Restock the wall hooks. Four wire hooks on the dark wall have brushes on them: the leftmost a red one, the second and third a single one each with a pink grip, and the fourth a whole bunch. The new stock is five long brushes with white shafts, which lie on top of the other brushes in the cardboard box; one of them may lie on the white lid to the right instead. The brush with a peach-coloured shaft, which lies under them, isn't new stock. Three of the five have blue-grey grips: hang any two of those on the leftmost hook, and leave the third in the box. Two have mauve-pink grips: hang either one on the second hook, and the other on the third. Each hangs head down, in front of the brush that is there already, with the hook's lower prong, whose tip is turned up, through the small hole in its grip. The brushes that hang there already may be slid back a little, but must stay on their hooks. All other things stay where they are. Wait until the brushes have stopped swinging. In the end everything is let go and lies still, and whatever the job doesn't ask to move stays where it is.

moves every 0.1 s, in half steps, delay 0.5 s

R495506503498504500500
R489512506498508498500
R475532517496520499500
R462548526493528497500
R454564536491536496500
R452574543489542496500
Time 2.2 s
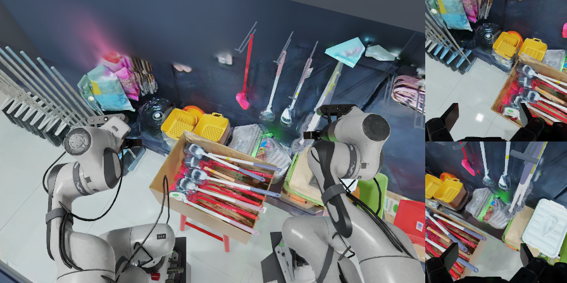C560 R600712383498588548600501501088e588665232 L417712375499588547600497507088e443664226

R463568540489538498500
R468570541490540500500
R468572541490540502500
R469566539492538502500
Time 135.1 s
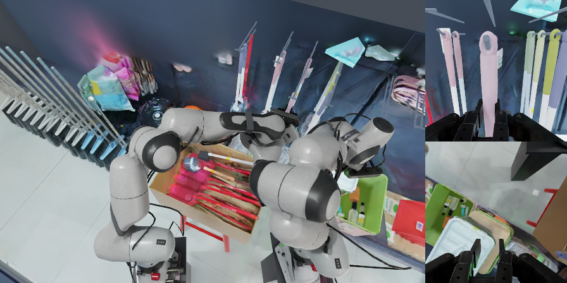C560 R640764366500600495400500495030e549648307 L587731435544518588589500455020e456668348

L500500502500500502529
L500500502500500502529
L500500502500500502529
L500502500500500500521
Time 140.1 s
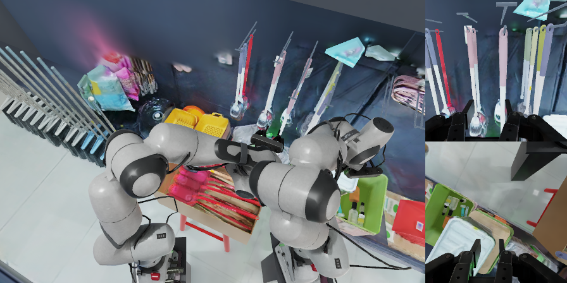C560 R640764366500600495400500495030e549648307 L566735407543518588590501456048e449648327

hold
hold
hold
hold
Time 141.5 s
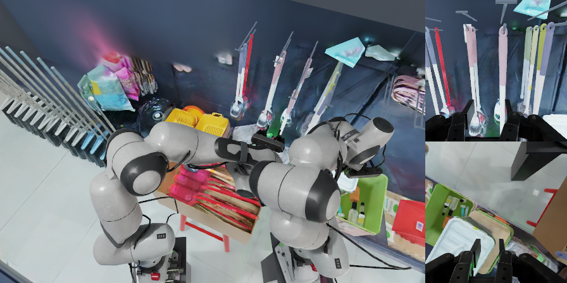C560 R640764366500600495400500495030e549648307 L567736408543518588590501456048e449649328

done
